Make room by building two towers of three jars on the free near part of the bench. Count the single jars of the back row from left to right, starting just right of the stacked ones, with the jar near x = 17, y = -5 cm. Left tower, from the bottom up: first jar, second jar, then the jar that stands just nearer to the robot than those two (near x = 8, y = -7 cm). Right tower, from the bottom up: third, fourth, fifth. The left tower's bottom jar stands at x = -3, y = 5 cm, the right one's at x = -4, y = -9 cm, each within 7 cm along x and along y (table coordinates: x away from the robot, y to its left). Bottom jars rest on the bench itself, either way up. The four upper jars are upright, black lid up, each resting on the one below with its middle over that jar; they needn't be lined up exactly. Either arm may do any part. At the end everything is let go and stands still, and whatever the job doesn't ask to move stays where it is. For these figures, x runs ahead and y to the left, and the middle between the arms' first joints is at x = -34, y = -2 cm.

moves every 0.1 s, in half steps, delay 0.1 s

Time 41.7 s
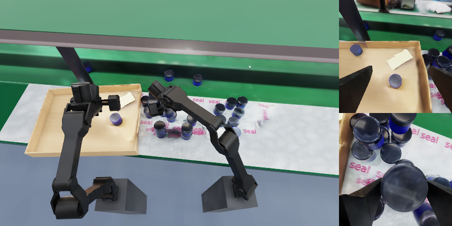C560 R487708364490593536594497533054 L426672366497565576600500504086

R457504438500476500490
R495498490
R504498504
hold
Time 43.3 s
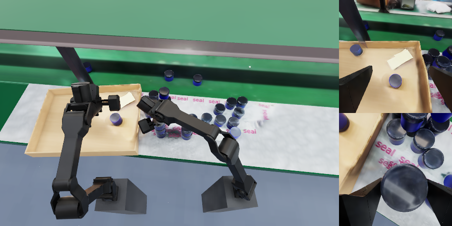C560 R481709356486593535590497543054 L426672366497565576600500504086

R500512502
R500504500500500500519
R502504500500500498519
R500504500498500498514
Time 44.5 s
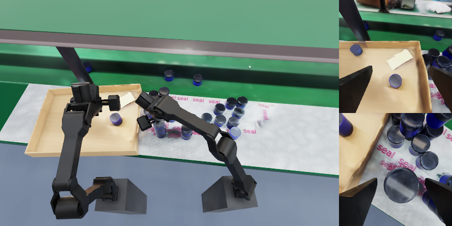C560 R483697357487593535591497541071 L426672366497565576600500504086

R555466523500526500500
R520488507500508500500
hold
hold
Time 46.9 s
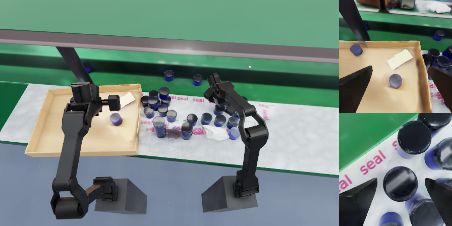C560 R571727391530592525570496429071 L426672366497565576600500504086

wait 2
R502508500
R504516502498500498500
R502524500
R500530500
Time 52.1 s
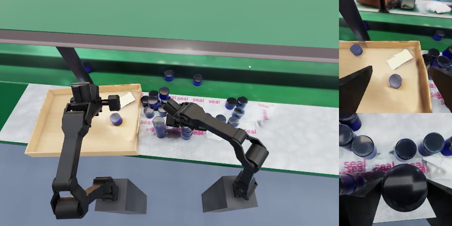C560 R519710355511592538598497480058 L426672366497565576600500504086

R500504498500500500514
hold
hold
hold
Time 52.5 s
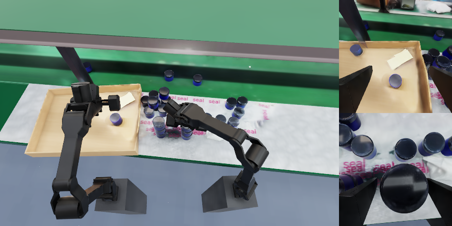C560 R519710355511592538598497480072 L426672366497565576600500504086

hold
R500454500
R500408500
R524402471508484502500
R549426443514470503500
R560440429516462503500
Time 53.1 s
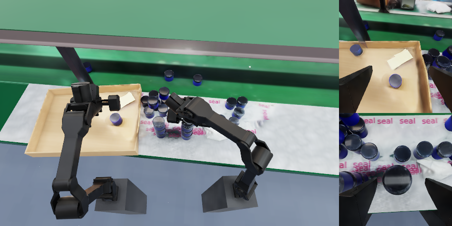C560 R523694350506590543600498490072 L426672366497565576600500504086

R560434429516462505500
R536460458510478503500
R511490485502492500500
hold
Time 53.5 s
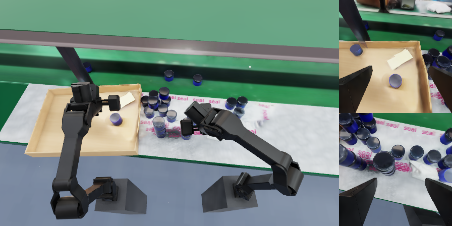C560 R530685341496587549600501507072 L426672366497565576600500504086

hold
hold
hold
hold
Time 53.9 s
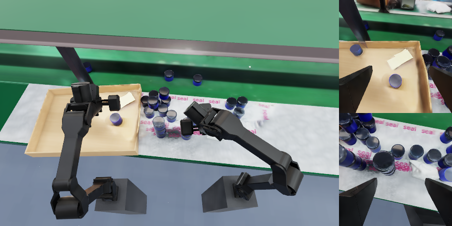C560 R530685341496587549600501507072 L426672366497565576600500504086

hold
hold
hold
hold
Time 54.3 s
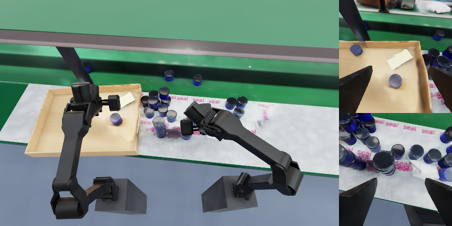C560 R530685341496587549600501507072 L426672366497565576600500504086

hold
hold
hold
hold
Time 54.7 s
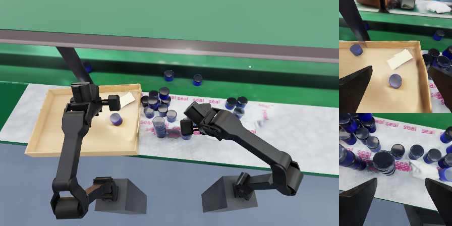C560 R530685341496587549600501507072 L426672366497565576600500504086

done
